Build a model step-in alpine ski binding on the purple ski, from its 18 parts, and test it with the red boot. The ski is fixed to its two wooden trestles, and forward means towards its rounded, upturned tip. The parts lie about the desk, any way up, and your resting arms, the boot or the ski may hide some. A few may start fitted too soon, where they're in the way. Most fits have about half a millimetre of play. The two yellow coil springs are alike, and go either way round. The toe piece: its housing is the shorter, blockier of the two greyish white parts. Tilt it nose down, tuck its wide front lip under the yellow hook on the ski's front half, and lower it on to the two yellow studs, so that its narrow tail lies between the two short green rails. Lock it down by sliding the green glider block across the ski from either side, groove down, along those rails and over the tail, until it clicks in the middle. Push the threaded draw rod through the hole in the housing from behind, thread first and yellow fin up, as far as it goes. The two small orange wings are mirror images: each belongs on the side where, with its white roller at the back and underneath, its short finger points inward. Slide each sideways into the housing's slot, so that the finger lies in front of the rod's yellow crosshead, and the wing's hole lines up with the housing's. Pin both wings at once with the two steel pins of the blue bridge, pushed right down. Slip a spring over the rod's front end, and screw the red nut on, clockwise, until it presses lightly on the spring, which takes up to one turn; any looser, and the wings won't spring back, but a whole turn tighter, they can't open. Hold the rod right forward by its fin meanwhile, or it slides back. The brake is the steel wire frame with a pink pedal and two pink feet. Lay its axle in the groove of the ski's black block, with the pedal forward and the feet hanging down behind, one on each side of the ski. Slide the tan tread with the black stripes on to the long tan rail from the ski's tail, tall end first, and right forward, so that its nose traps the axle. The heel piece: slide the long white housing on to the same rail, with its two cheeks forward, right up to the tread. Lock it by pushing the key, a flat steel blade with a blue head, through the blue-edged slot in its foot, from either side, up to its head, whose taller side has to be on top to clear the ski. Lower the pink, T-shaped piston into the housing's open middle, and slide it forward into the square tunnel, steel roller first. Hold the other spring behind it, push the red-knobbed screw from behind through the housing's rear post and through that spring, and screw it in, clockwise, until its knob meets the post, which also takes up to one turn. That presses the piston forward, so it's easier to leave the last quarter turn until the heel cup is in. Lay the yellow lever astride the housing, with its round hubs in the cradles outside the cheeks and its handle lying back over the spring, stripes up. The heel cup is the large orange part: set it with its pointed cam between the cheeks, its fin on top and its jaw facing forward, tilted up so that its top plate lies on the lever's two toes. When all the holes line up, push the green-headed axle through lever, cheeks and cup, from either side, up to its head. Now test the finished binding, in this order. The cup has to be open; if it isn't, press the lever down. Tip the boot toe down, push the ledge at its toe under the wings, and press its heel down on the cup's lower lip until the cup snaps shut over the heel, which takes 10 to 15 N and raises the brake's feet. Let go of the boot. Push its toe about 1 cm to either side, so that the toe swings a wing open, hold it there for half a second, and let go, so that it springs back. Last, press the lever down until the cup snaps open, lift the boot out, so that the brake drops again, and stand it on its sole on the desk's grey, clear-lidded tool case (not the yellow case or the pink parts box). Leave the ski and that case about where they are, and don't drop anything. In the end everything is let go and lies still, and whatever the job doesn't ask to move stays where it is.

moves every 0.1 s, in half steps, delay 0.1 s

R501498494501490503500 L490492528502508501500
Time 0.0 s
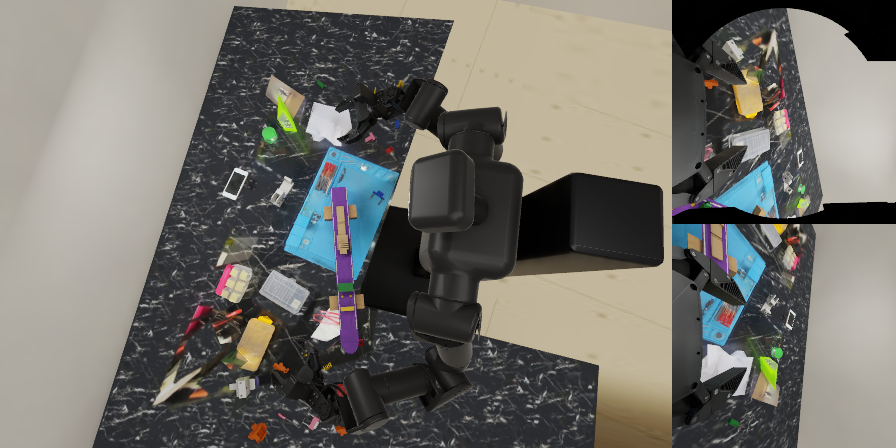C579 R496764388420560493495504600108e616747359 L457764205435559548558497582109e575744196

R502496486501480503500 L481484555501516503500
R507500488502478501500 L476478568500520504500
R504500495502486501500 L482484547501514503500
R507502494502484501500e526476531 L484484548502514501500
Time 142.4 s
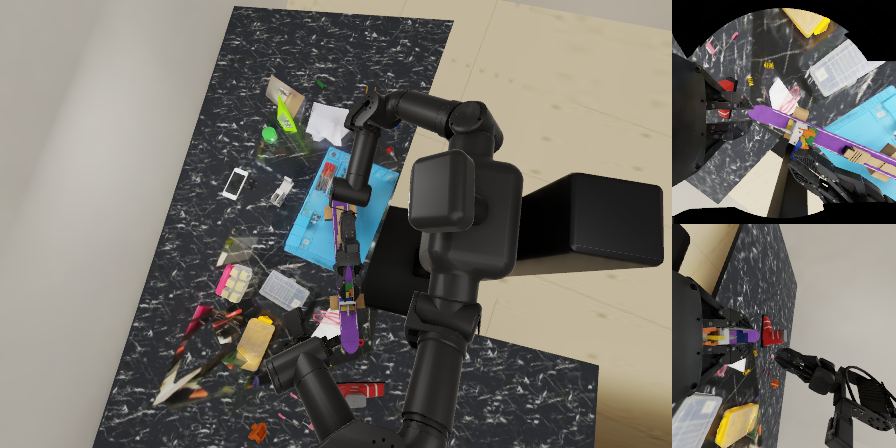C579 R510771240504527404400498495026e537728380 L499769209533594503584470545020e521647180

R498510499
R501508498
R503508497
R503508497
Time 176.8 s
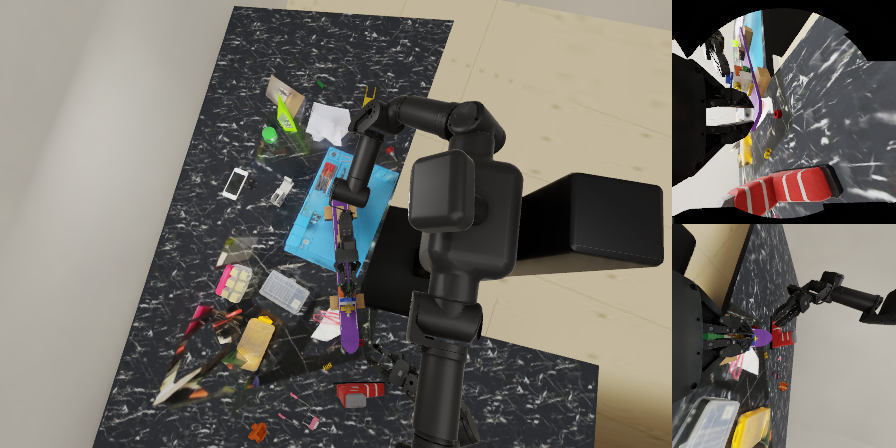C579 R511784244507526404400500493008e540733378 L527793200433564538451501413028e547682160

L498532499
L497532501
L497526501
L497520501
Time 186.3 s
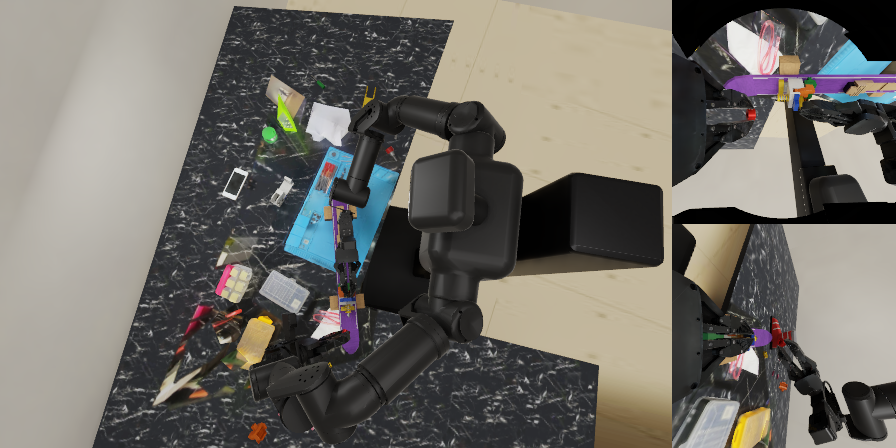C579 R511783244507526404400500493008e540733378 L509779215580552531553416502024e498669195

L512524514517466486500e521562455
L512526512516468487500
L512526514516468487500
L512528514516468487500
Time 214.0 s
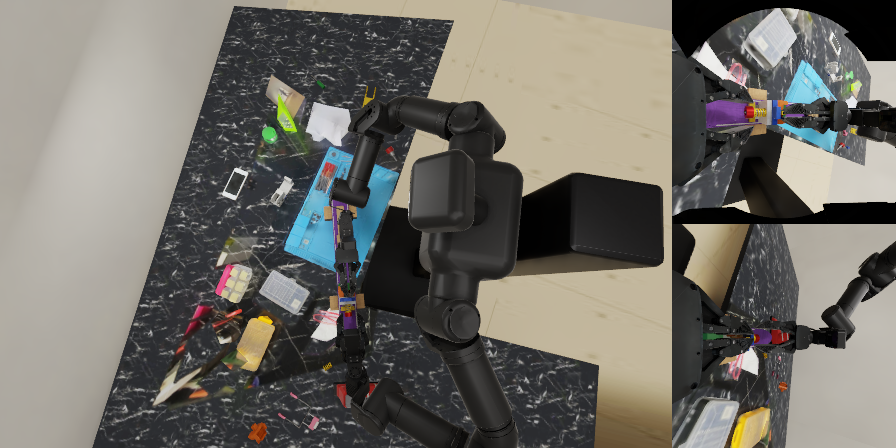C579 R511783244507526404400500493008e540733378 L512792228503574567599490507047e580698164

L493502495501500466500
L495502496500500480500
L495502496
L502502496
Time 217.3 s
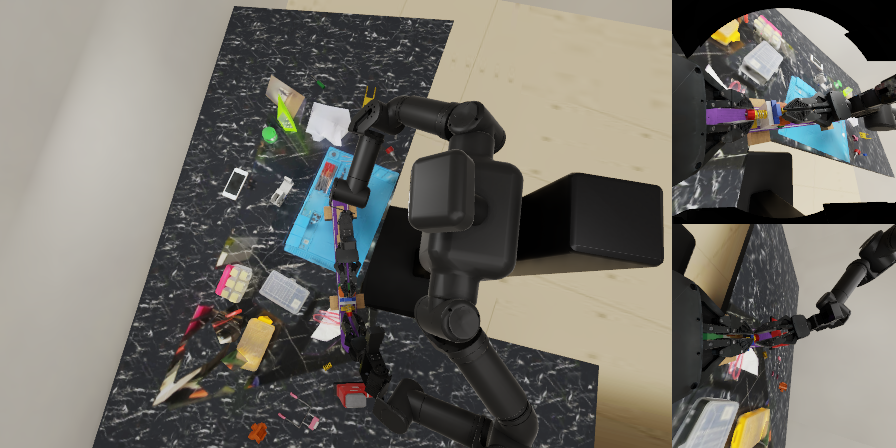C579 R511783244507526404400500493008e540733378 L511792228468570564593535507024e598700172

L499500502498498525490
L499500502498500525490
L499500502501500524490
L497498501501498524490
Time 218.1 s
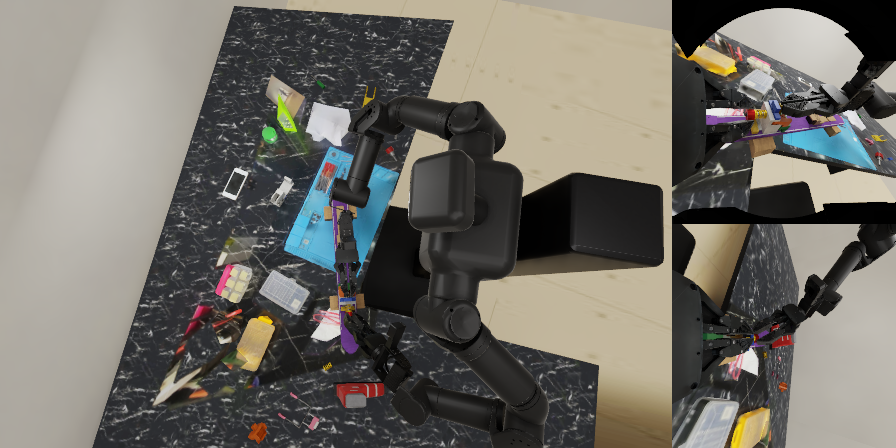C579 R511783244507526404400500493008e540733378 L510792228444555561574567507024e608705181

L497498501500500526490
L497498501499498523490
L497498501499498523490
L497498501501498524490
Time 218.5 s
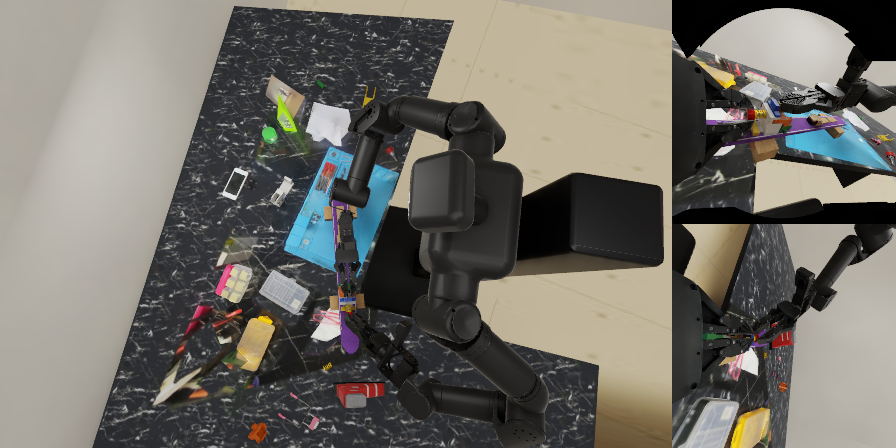C579 R511783244507526404400500493008e540733378 L510792228434545561560580506024e611709186

L497498501501500524490
L497498501499500523490
L497498501499498523490
L497498501500498522490
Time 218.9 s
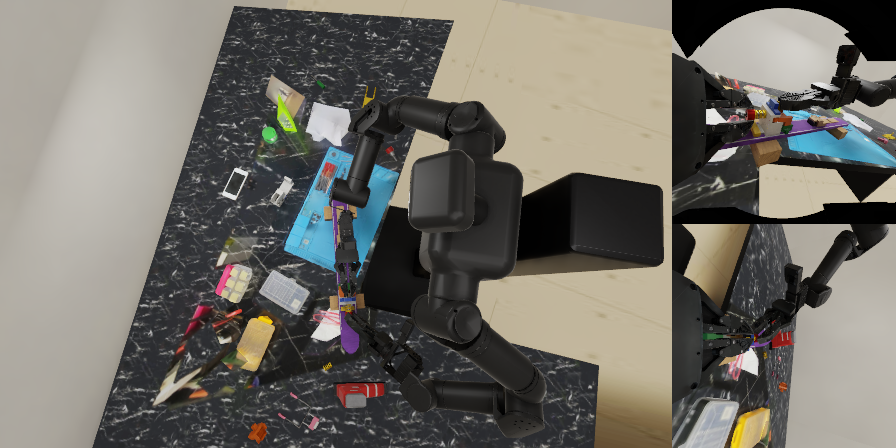C579 R511783244507526404400500493008e540733378 L510792228427533560545589505024e612713190

L497498501500500522490e496514505
L497498501500500522490e495512502
L497498501500500522490
L497498501500500522490
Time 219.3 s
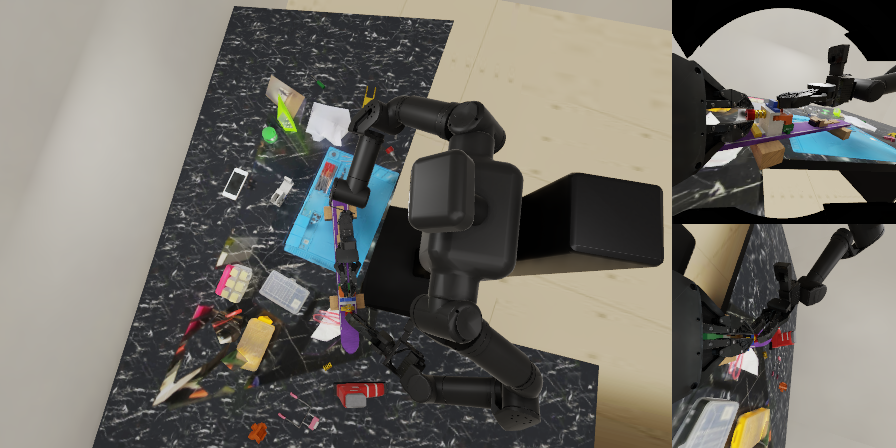C579 R511783244507526404400500493008e540733378 L510791228423522560530595504024e612716192

L497498501501498513490
hold
hold
hold
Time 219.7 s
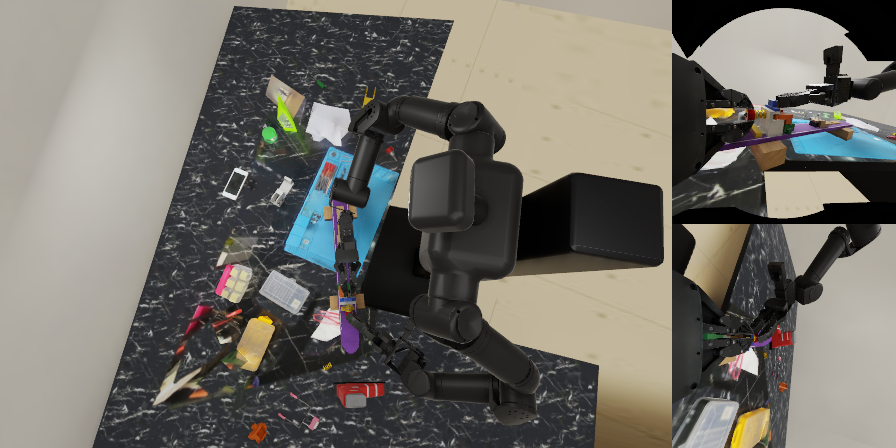C579 R511783244507526404400500493008e540733378 L510791228421518559525597504024e612718193

hold
hold
L499500502500500500514
L503500503500502500509
L503500503500502500506
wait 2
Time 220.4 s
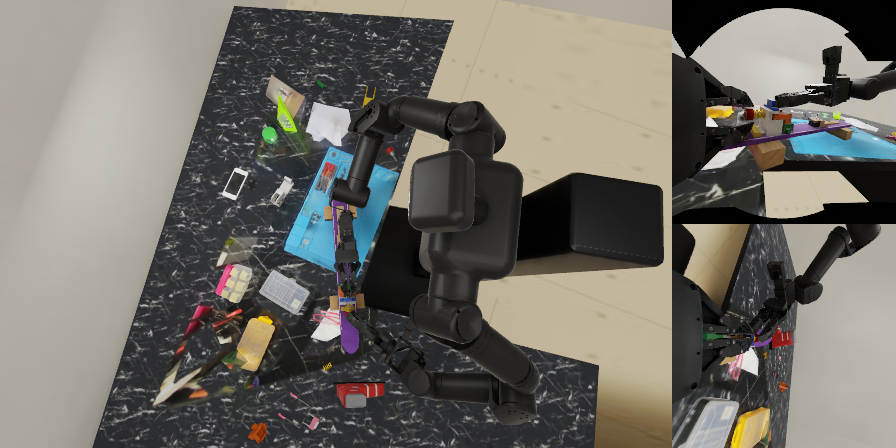C579 R511783244507526404400500493008e540733378 L510791229422518560525597504031e611718193

hold
R500500500500500500514
R500500500500500500510
R500500500500500500507
hold
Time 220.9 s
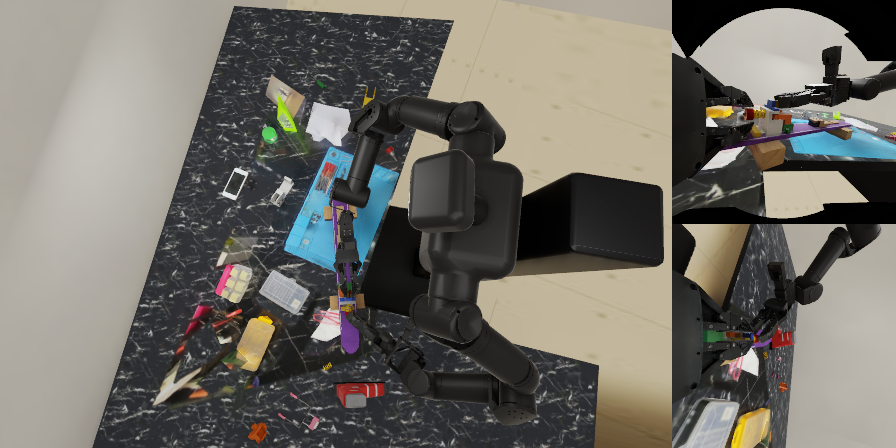C579 R511784244507526404400500493016e540733378 L510791229422518560525597504031e611717193

hold
hold
R496490529500500500537 L513490479497500501500
R495482557502500501537 L527480462496502500500
R490482559502502501528 L529484462
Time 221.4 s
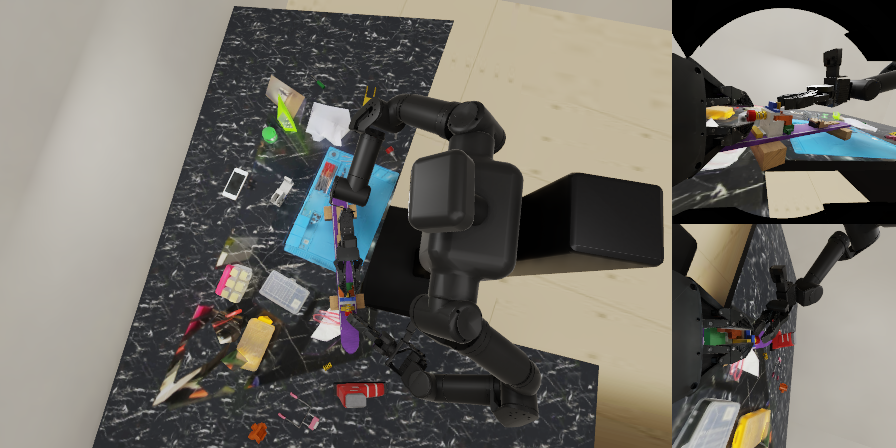C579 R511782249507527404400500493043e541731382 L513789225422518560524597503031e612715191

R491480557504502502511 L492476473488506502500
R492480564508500501500 L457466478483510504500
R487480571513500501500 L440456479482512506500
R489484547508502501500 L462472486488508503500e480482470
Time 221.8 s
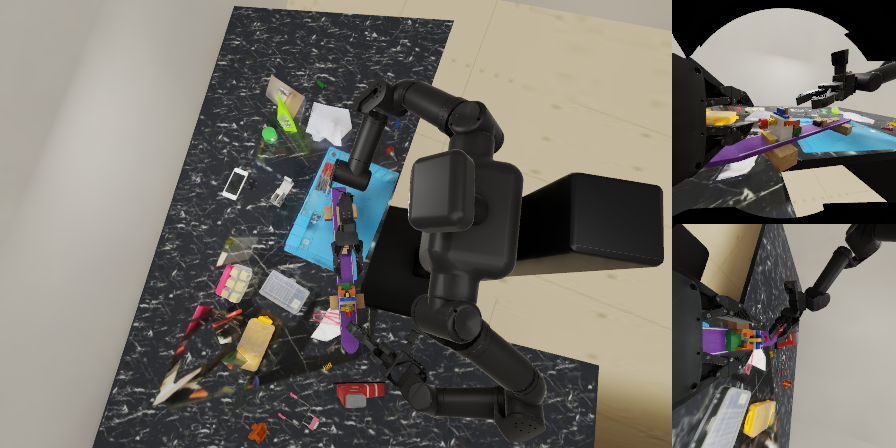C579 R510779262507532406400501493053e544724391 L507783220426523563523597492031e610710186

R490496548507502503500 L466476483488508503500e478480469
R495508563510500502500 L460476476481510503500
R489512576513500501500 L448468469478512506500
R490506548508500501500 L466478479488508503500
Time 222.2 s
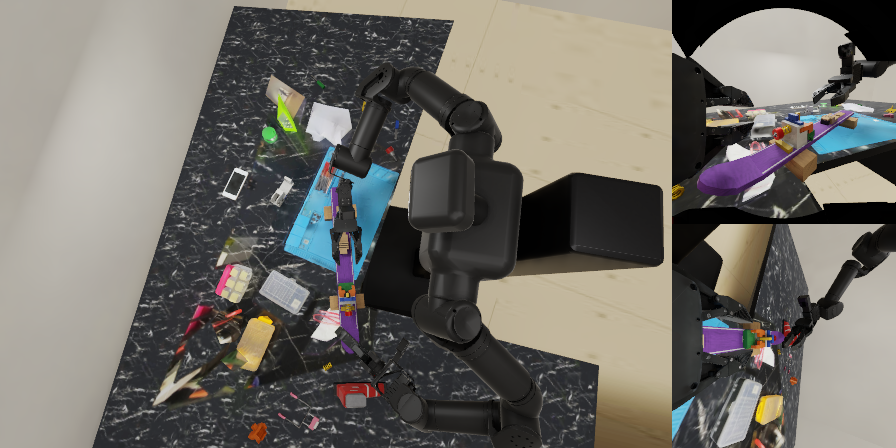C579 R509780273507538408400500493053e547719398 L499778216429529565519596478031e605707180

R491512546508502501500 L473486478488508503500
R495522559510500502500 L471492470481512503500
R491530572513500501500 L464488461477512503500
R491518546508502501500 L477494473486508503500
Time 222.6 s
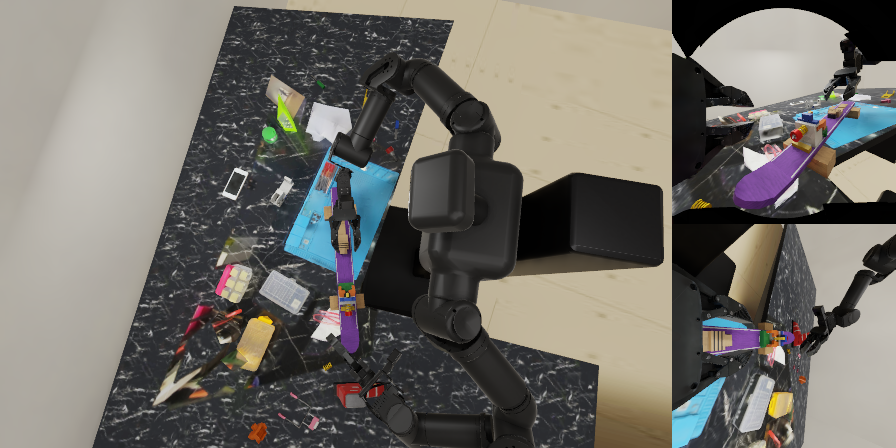C579 R508784284507544411400501492053e550715403 L493775211434535567515593466031e599705175

R489524541507502503500 L481496472486508503500
R493538547508500501500 L478498465481510503500
R490550559511502500500 L470494459479512504500
R494534539506502501500 L481498472486508503500
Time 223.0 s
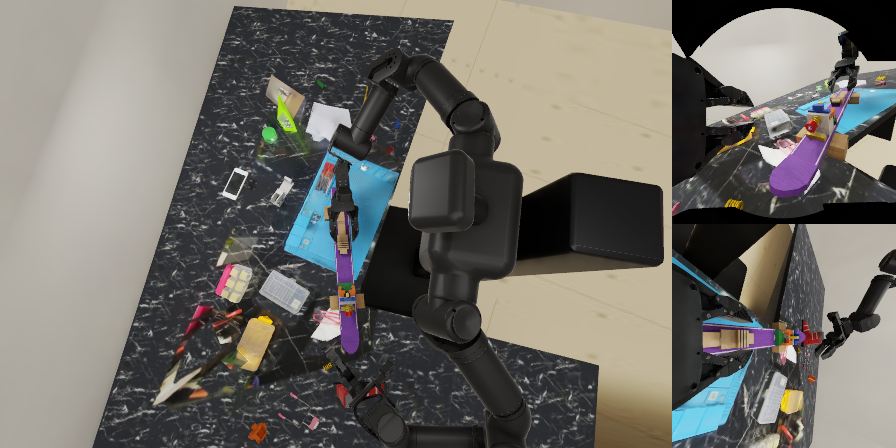C579 R507791293506550413400500493053e552714405 L488775205438541567509588454031e593702170

R498512514 L477498462481510505500
L470502444472516505500
L473496460481510503500e466478479
L479500458481510503500
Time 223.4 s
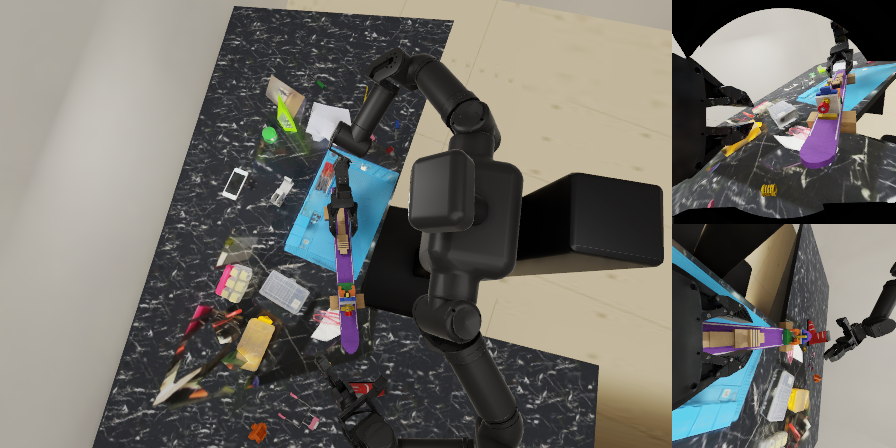C579 R507793295506550414400500494053e552714405 L483774197442549566502581441031e586699166

L477508442472516505500
L469506430468518508500
L473510430469518506500
L485508459481510503500
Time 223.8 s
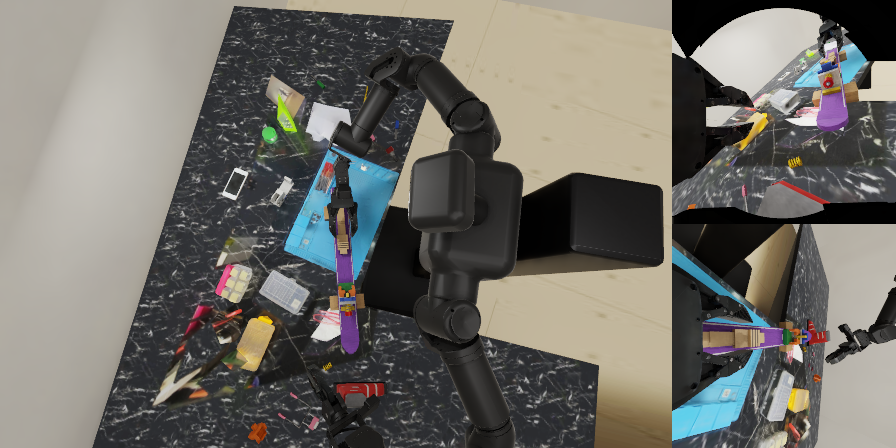C579 R507793295506550414400500494053e552714405 L479776185449560561490566426031e578695163

L485508459481510503500
L486518440472516505500
L486508457481510505500
L492514457483510504500
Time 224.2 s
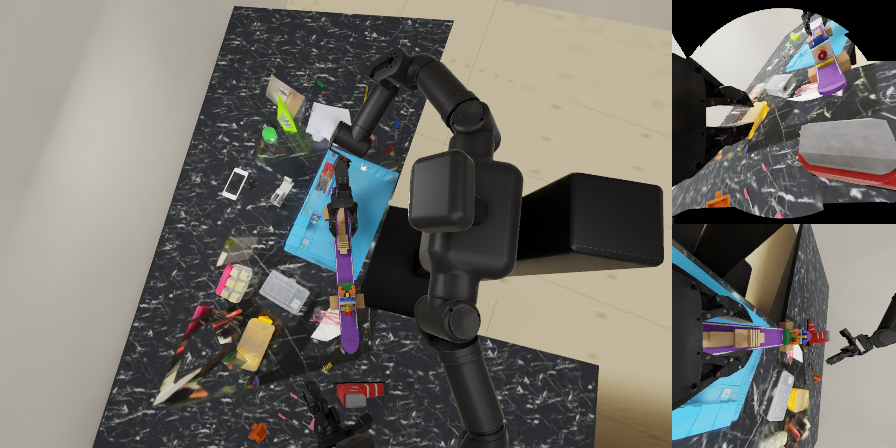C579 R506792295505550414400500494053e552714405 L476778176452567556481554418031e573693161

L491522440474516504500
L494518454481510503500
L496518457481510503500
L499528441474516504500
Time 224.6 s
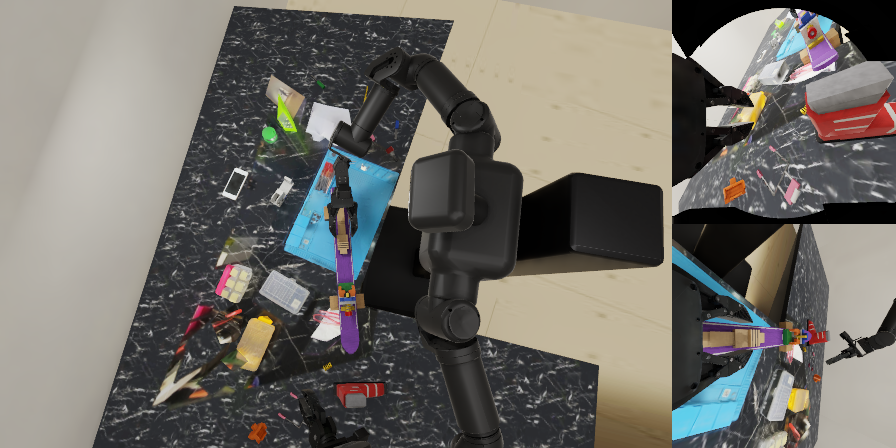C579 R506792295505550414400500494053e552714405 L474782166455574549471540413031e569692161

L500522454481512503500
L506528455484510502500
L509536443479512504500
L511536444479510504500
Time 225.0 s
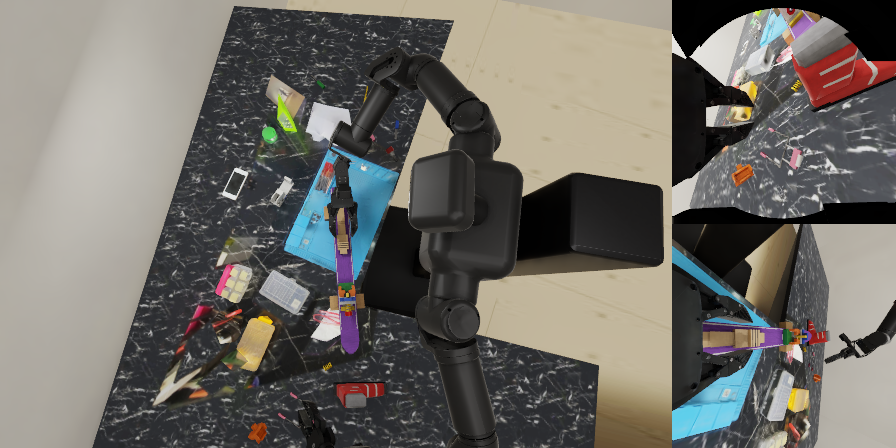C579 R506792295505550414400500494053e552714405 L474788156456580542461525411031e566691160

L517538449481510503500
L520544448481510503500
L525546447482510501500
L517532464488506502500
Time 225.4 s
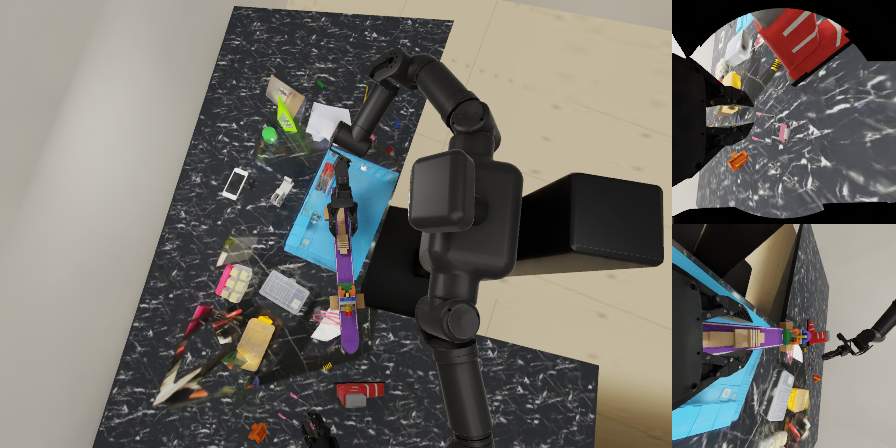C579 R506792295505550414400500494053e552714405 L478796145458584534453512412031e564692160

L513526471491504501500
L513526471491504501500
L512524472490504502500
L512520477493504501500
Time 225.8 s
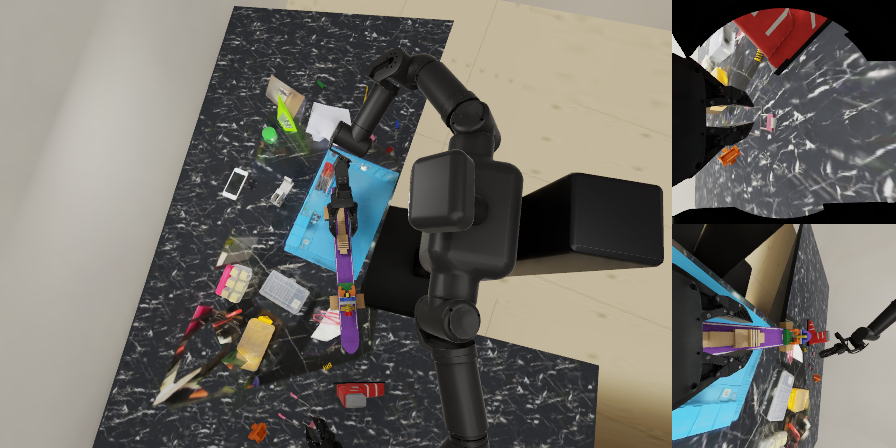C579 R506792295505550414400500494053e552714405 L480801140458586530450506414031e562693160

L510516482496502500500
L505512487496502500500
L503510488
L502508490497500501500
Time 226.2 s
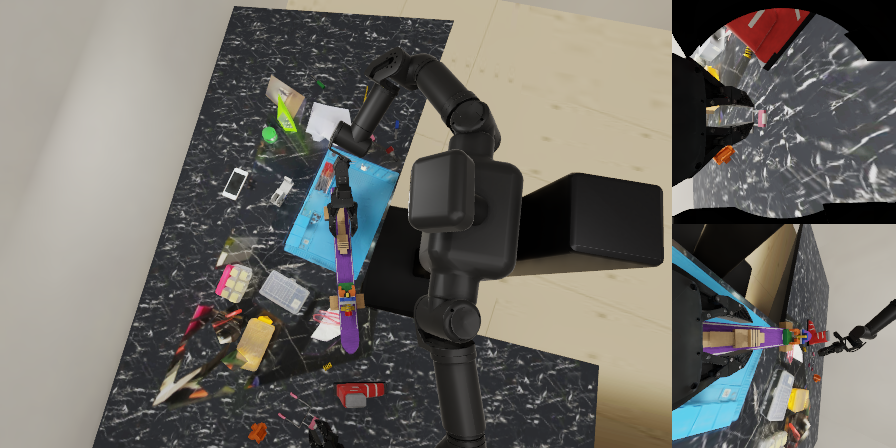C579 R506792295505550414400500494053e552714405 L482804137459586529448503415031e560694160

L502506490497500501500
L502506490497502503500
L502506490
L504506491
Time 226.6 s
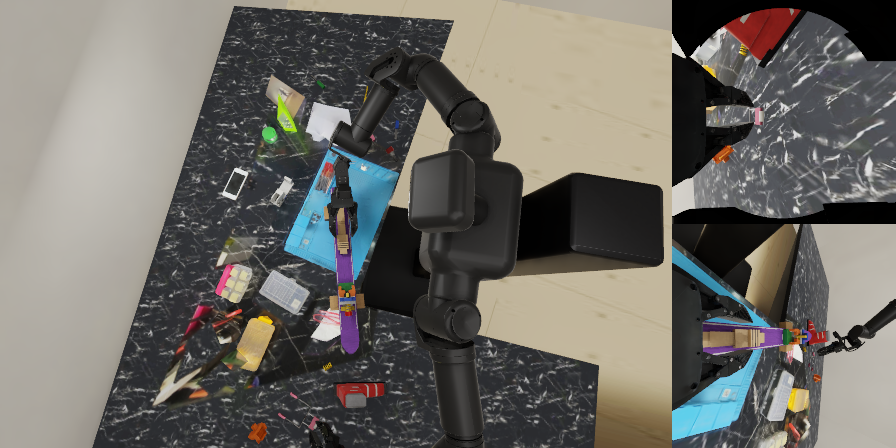C579 R506792295505550414400500494053e552714405 L483805136458586528447501415031e560695160

L500502496
hold
hold
hold
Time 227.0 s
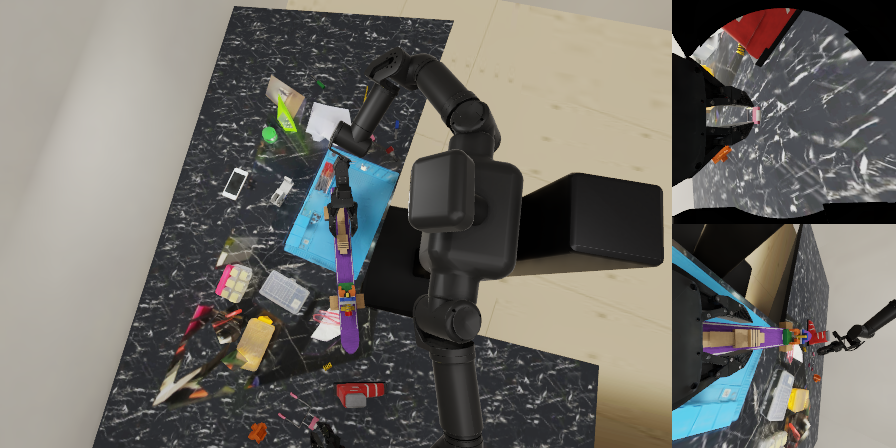C579 R506792295505550414400500494053e552714405 L483806135458587527447501415031e559695161

L492510503498500499530
L487520505498500499530
L489520506498500499522
L492516503498500499508
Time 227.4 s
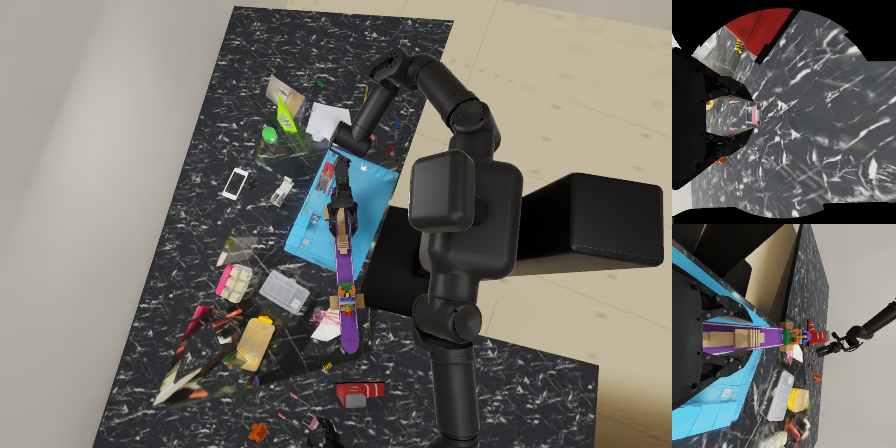C579 R506792295505550414400500494053e552714405 L481809136459587526447501415059e557696161

L494514504
L496508500
L498506499
L496506500
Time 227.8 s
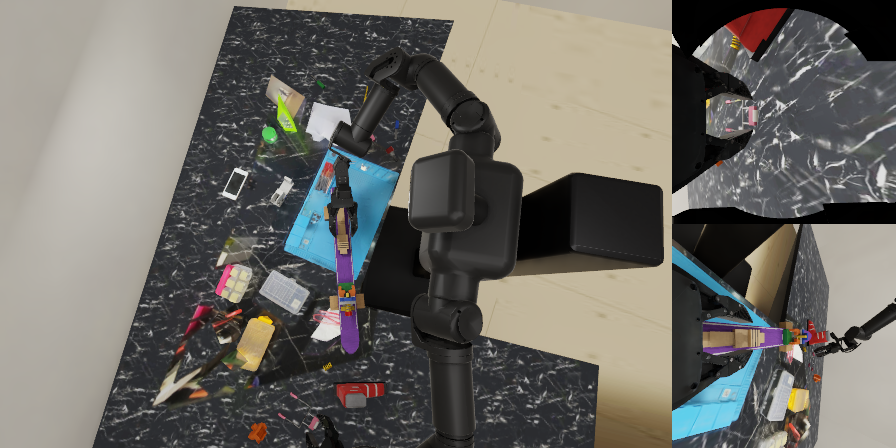C579 R506792295505550414400500494053e552714405 L481811137459587526447501415061e555697161

L493508501
L493508501
L494508499
L496504498
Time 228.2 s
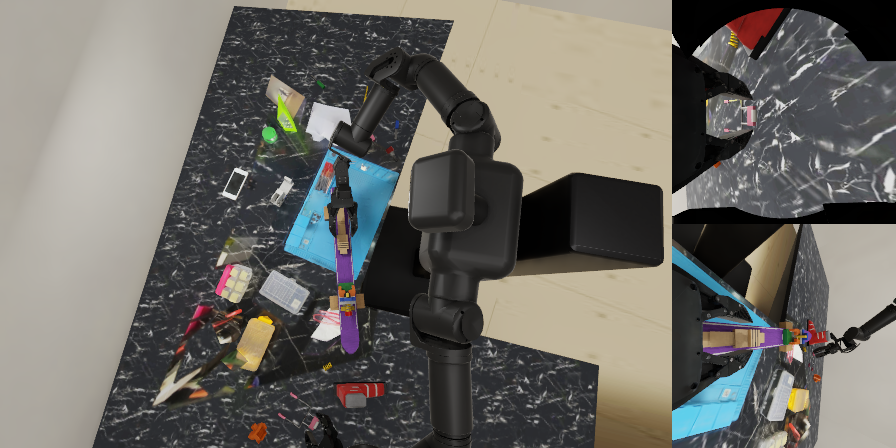C579 R506792295505550414400500494053e552714405 L480812137459587526447501415061e554698161

hold
hold
hold
L500500500498500499494
L500500500498500499494
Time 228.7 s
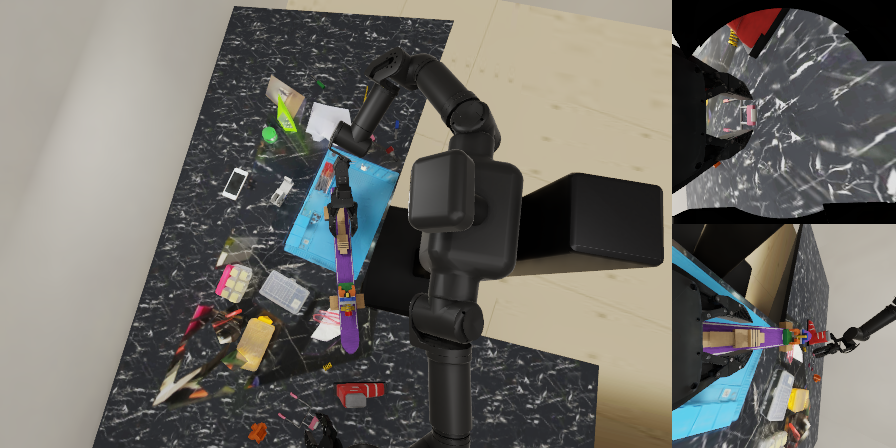C579 R506792295505550414400500494053e552714405 L479812137459587526447500415060e553699162

L501502503500500500488
L502502501500500500488
L502502501500500500488
L502500501500500500488
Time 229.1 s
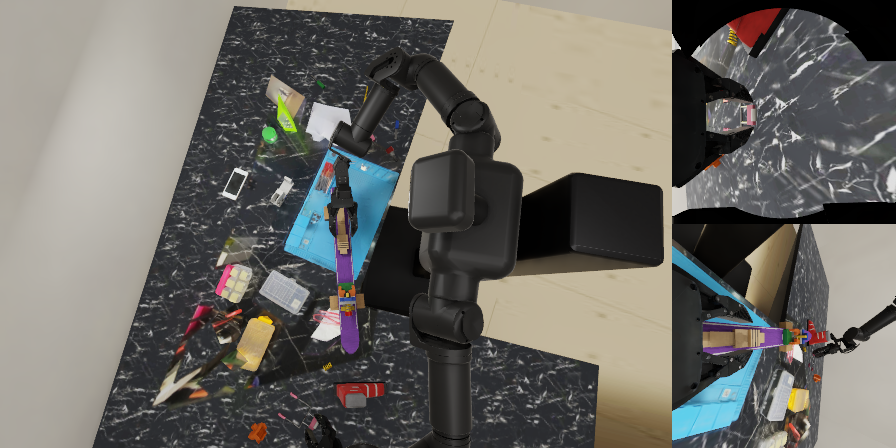C579 R506792295505550414400500494053e552714405 L479812137459587526447500415046e553698161

L502500501500500500488
L502502501500500500488
L502502501500500500488
L502502501500500500494
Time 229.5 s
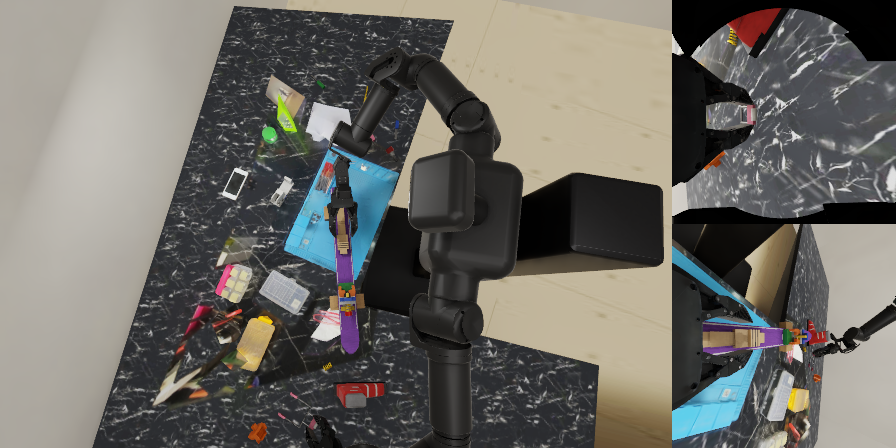C579 R506792295505550414400500494053e552714405 L479812137459587526447500415040e553698161

L502502501500500500494
L502502501500500500494
L502502501501498498504
hold
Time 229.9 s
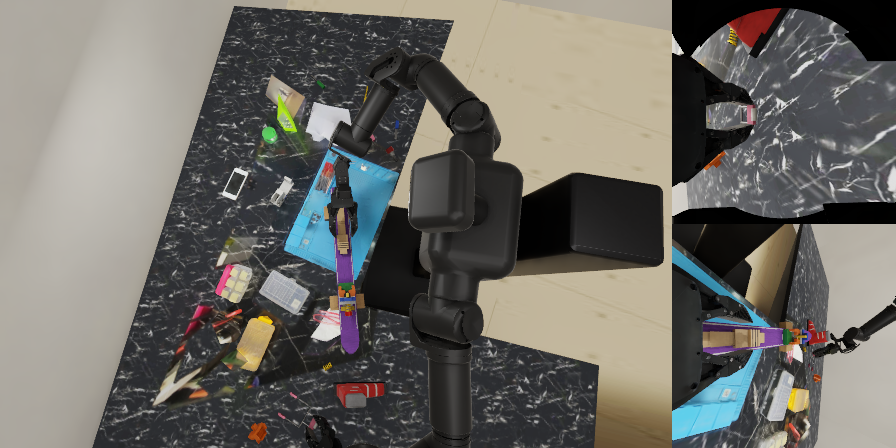C579 R506792295505550414400500494053e552714405 L479812137458587526447500415040e553698161

hold
hold
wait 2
R503508488
R505516478
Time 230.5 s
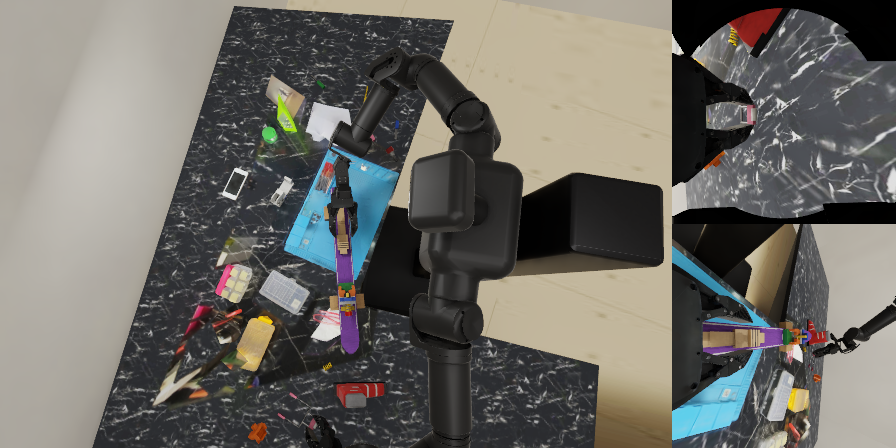C579 R506793295505550414400499494053e552714404 L479812137459587526448500415040e553698161

R506514481
R503512484
R501512483
R503512482
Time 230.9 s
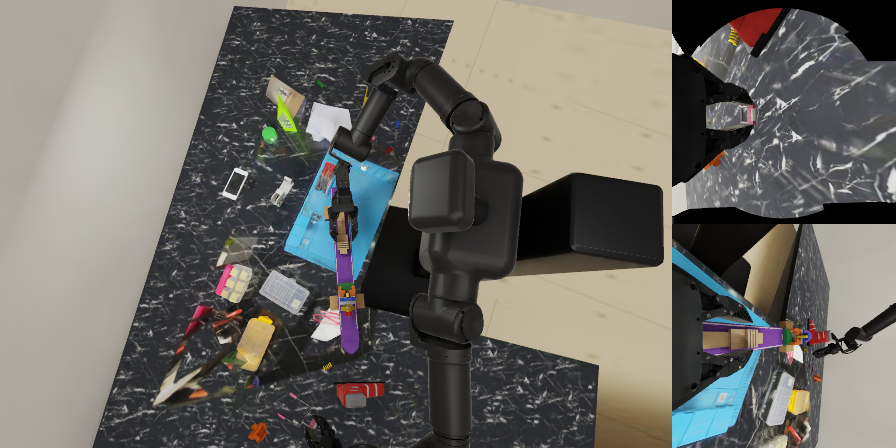C579 R507795291505550414400500494053e551716403 L479812137459587525448500415040e553698161

R504510486
R503510488
R503508488
R503508488
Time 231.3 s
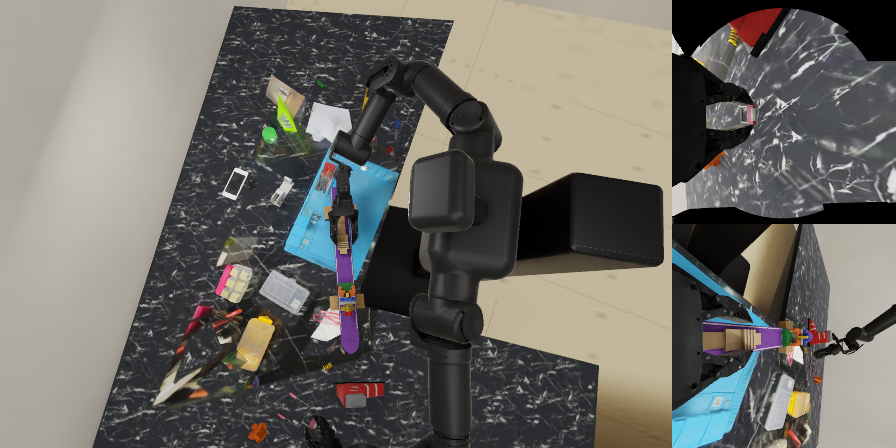C579 R507797288505550414400500494053e550718401 L479812137459587525448500415040e553698161

R500508489
R501506494
R502504496
hold
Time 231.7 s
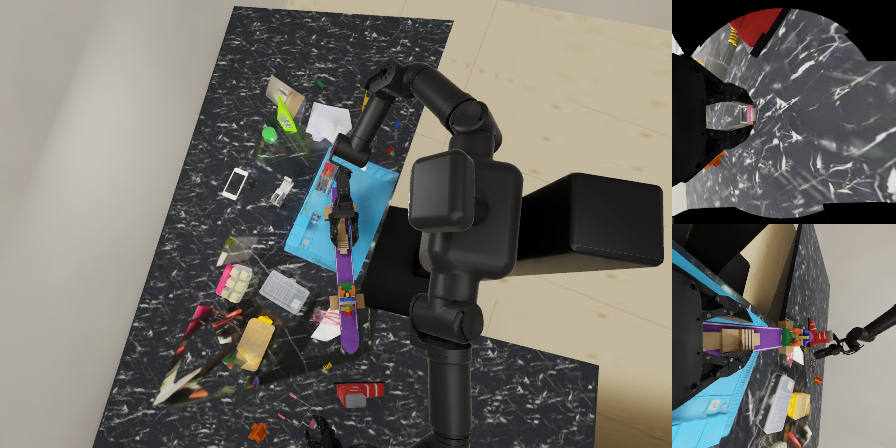C579 R508798287505550414400500494053e549718400 L479812137459587525448500415040e553698161

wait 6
R500500500500498500494
R500500500500498500494
R498498499500500500488
R498496499500500500488
R498496499500500500488
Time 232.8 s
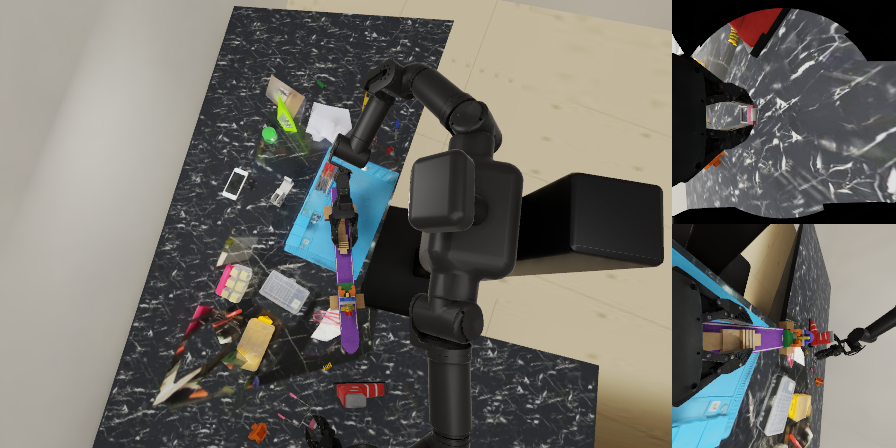C579 R508799287506551414400500493042e549719400 L479812137459587525448500415040e553698161

R499496497499500502488
R501496498498500499488
R503496499498500499494
R503496499498500499494
